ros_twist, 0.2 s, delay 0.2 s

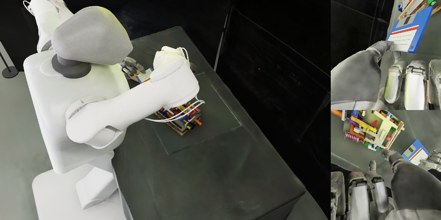R 427 5 212, -7 -8 -99, -100 -5 8, 24, tips -48 -79 197, -45 -110 197, -27 -77 97, -8 -80 92, 11 -86 81. L 351 205 133, 58 -77 -26, 10 38 -92, 4, tips -42 86 190, -44 98 189, -27 78 99, -5 79 94, 13 85 84. Camera -59 -776 1223, 29 53 -80, 89 -46 1

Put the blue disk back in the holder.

right_twist: {linear: {x: 0.000, y: 0.000, z: 0.000}, angular: {x: 0.00, y: 0.00, z: 0.00}}
right_gripper: {position: 0.027}
right_thumb: {thumb_x: 0.000, thumb_y: 0.000, thumb_z: 0.000}
right_index: {index_x: 0.000, index_y: 0.000, index_z: 0.000}
right_middle: {middle_x: 0.000, middle_y: 0.000, middle_z: 0.000}
right_ring: {ring_x: 0.000, ring_y: 0.000, ring_z: 0.000}
right_little: {little_x: 0.000, little_y: 0.000, little_z: 0.000}
left_twist: {linear: {x: -0.015, y: 0.083, z: 0.015}, angular: {x: 0.93, y: -0.32, z: -0.58}}
left_gripper: {position: 0.000}
left_thumb: {thumb_x: 0.000, thumb_y: 0.000, thumb_z: 0.000}
left_index: {index_x: 0.000, index_y: 0.000, index_z: 0.000}
left_middle: {middle_x: 0.000, middle_y: 0.000, middle_z: 0.000}
left_ring: {ring_x: 0.000, ring_y: 0.000, ring_z: 0.000}
left_little: {little_x: 0.000, little_y: 0.000, little_z: 0.000}
